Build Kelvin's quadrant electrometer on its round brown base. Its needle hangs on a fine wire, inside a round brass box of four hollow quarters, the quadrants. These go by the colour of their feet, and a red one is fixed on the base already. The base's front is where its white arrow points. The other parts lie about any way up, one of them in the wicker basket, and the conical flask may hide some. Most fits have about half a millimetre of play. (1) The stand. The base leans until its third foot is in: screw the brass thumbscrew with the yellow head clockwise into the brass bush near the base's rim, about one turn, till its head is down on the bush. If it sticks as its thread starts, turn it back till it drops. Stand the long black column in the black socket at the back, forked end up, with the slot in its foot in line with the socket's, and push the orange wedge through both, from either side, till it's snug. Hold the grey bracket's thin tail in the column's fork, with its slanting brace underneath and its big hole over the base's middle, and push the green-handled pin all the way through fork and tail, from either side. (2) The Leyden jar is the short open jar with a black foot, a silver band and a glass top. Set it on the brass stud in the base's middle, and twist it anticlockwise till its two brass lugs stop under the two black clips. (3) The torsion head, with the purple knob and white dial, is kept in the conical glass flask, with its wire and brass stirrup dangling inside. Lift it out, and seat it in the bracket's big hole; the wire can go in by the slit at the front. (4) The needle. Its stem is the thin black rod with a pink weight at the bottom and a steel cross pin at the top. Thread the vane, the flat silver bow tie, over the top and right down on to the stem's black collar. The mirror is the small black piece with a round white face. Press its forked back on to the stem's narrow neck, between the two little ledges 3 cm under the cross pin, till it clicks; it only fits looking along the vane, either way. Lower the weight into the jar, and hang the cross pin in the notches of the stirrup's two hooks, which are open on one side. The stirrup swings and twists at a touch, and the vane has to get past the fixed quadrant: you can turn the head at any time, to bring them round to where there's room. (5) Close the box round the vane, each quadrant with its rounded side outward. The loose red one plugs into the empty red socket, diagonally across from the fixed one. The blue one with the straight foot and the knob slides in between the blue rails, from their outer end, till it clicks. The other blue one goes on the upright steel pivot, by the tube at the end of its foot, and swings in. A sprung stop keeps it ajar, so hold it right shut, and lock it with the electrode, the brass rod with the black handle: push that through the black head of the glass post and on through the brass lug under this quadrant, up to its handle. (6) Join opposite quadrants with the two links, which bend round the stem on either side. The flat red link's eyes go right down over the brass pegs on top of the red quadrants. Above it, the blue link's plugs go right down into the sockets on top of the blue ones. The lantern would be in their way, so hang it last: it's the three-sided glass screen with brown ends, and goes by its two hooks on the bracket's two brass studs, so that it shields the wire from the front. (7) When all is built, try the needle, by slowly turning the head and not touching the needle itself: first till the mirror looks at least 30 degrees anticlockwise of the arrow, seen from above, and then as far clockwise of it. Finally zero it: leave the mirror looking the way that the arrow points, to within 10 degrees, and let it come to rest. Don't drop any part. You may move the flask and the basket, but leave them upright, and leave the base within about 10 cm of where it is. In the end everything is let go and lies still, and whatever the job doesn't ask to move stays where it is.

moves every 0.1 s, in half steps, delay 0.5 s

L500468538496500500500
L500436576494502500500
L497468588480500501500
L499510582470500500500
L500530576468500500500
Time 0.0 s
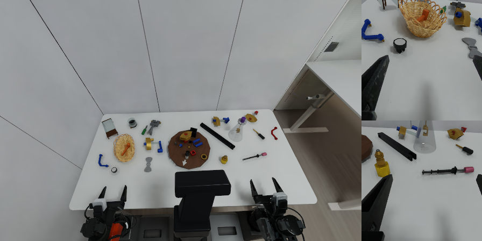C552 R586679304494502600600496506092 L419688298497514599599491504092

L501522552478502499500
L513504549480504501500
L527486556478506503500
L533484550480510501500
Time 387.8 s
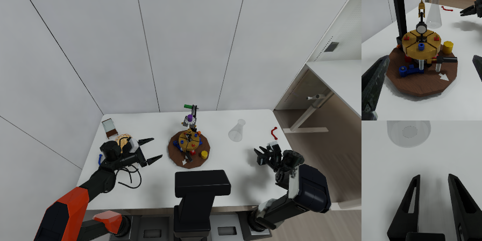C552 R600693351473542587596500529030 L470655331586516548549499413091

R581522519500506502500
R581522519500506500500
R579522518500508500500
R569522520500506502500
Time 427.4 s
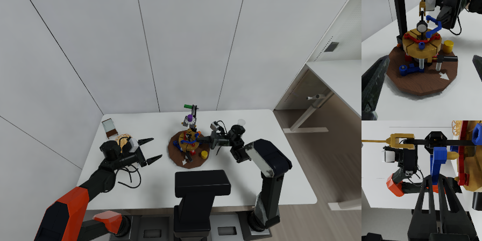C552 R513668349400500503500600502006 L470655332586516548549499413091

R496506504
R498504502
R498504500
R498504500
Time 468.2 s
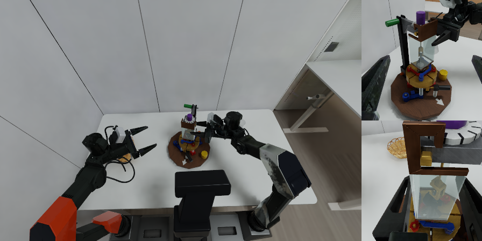C552 R507649352404515525525498597047 L468630330587503549549499413089

R502512502
R502508502
R502504502
hold
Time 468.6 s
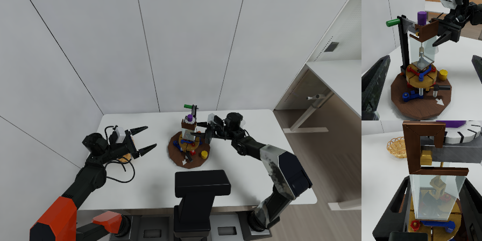C552 R507650352405515526525497597047 L468630330587503549549499413089

hold
hold
R500508502
R500514502498500504490
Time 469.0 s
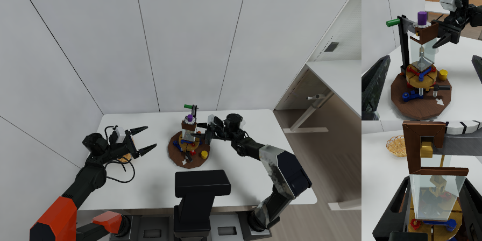C552 R507651352405515526526497597047 L468630330587503549549499413089

R500512502
R500510502
R500506502
R500504500
hold
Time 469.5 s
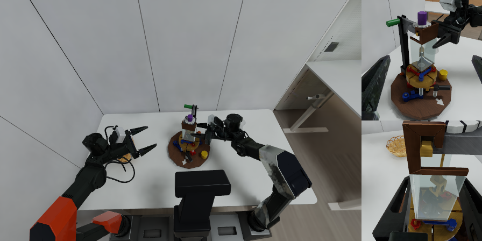C552 R507651352405514526526498597047 L468630330587503549549499413089

hold
R500502500500500500514
R500502500500500500512
R500502500500500500510
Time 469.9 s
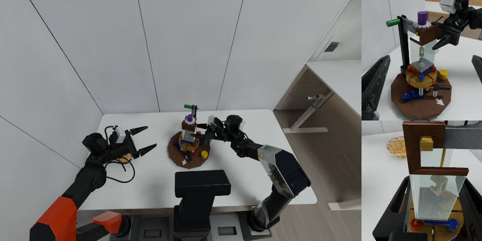C552 R507652352404513526526498597047 L468630330587503549549499413089

R500504500
R500504500
hold
R508500496
R516498495500500498500
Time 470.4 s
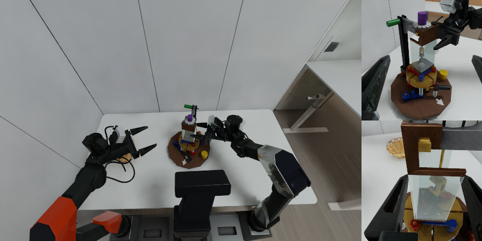C552 R507652352404513526526498597057 L468630330587503549549499413089

R527492491
R529486490
R523486491
R520488493
R518490493
R518492493
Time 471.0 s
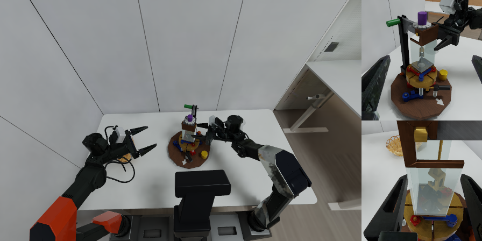C552 R509653352405515526526500596057 L468630330587503549549499413089

R518492493
R516492493
R516492493
R512492493
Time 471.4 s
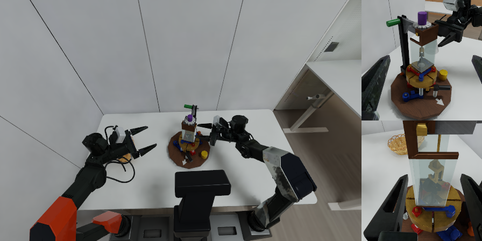C552 R513652351405514526527501596057 L468630330587503549549499413089

R508494494
R504494496
R502496498
R500496498
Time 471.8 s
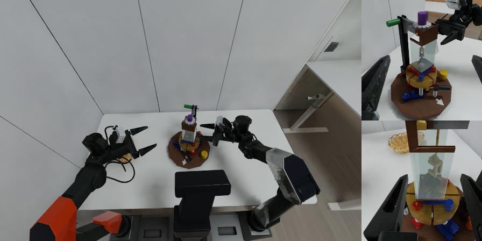C552 R516652350405514526527501596057 L468630330587503549549499413089

R500496498
R500496496
R500496498
R500496498
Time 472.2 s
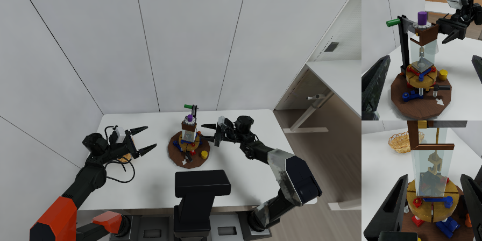C552 R518651350405514527527500596057 L468630330587503549549499413089

hold
hold
hold
hold
R524502493504514506528 L521500515502514500488
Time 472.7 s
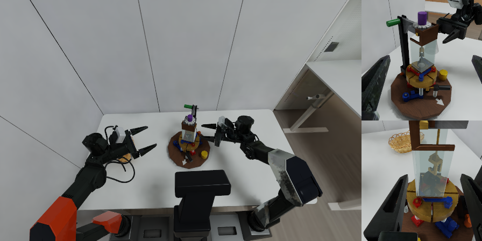C552 R518651350405514526527499596057 L468630330587503549549499413089

R551504487505528514528 L542500530502530498488
R567506478503534518522 L553508547500534498481
R570502474507534518509 L553512551498534500486
R545498482505520510505 L553508549500534500481
R519498489500506504500 L553506549500534498487
R504494498 L553508547500534498480
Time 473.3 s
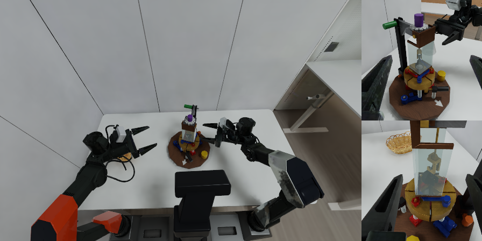C552 R520651349406511532531497595076 L470629331590502543543500410082

L553508549500534498486
L555508547500536498493
L553510547500534500500
L534510532500520500500
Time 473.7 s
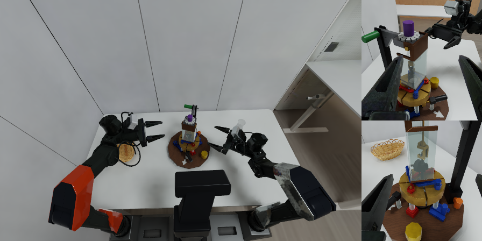C552 R530652346412502547547498588091 L480630339598501520520500402057

L528506528500516500500
L529500522500520498500
L531504526500520500500
L525510521498514500500
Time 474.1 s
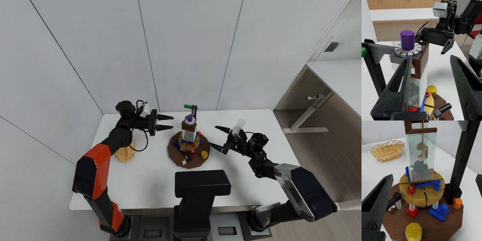C552 R530652345412501547547498588091 L490631347600500495495501400041

L523504513498510500500
L522500505502506500500
L520500503500506500500
L518502503
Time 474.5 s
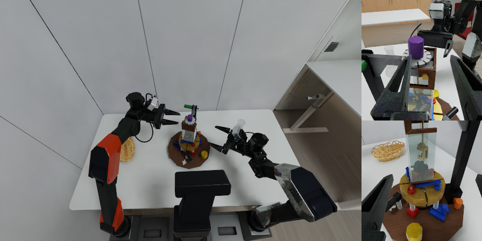C552 R530652345412501547547499588091 L495631352598499482482502402041

L518506503498506500500
L518504501500506500500
L514504503
L508504502
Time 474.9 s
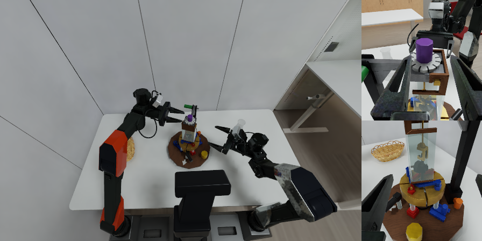C552 R530652345412501548547499588091 L499632355597499476476502403041

L504502500
hold
L502502500
L502502500
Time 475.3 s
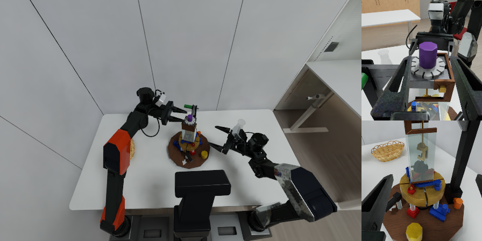C552 R530652345412501548547499588091 L502632355596499473473501404041

L502504500
hold
hold
hold
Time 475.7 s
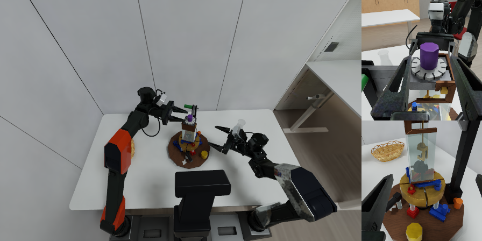C552 R530652345412501548547499588091 L503632355596499473473501404041

hold
L512502499
L520500495
L524500495
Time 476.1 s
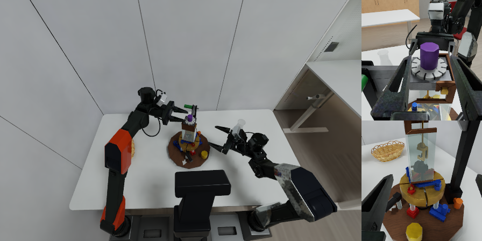C552 R530652346412501548548499588091 L503632355596499473473501404041

L516502497
L512502499
L512502499
L510500499
L512500497
L512500497
